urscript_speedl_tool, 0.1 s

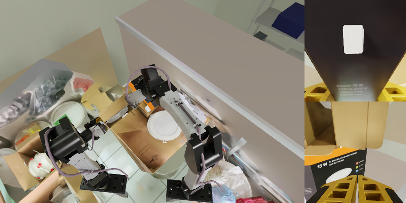R -42 662 481, -41 75 52, -55 -66 52, 0. L -243 839 393, 58 26 78, 54 60 -59, 36. Camera 890, 2 84 53, 100 -3 0

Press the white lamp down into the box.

speedl(in_tool([0.060, -0.014, 0.081, 0.05, 0.01, 0.02]), a=5) # right
rq_move(255) # right
speedl(in_tool([0.002, 0.003, -0.001, -0.01, 0.01, 0.03]), a=5) # left
rq_move(186) # left
